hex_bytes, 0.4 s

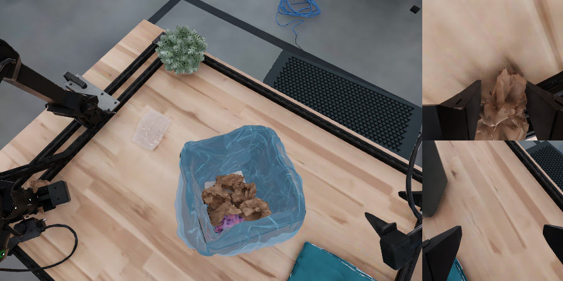R 323 516 94, -32 74 60, 88 0 47, 79. L -450 690 139, -21 96 21, -92 -12 -37, 36. Camera 710, -1 91 41, 100 1 0

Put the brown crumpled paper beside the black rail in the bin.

8008008008008008000117FB7F97F480E8047F6FFF
